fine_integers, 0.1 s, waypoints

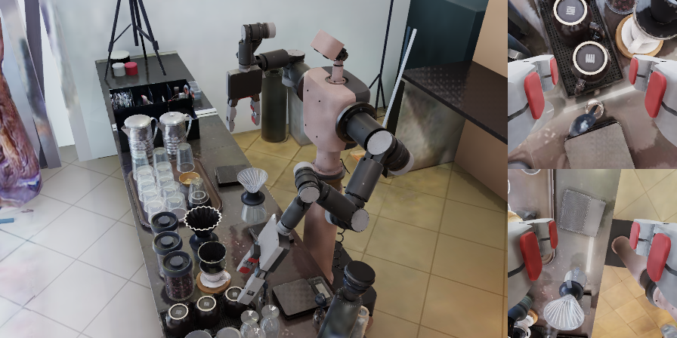R 316 -205 286, 1 -8 -100, -100 -9 0, 106. L 562 498 112, 43 -15 -89, -34 -94 -1, 106. Camera 883 1471 1266, -29 -77 -56, -94 35 0
31604,-20494,28559,22805,-20798,945,10581,56212,49776,11237,29409,-5105,7086,10600

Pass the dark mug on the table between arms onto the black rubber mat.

31588,-20486,28568,22710,-20806,965,10589,52331,49983,17955,29176,-5032,7682,10560
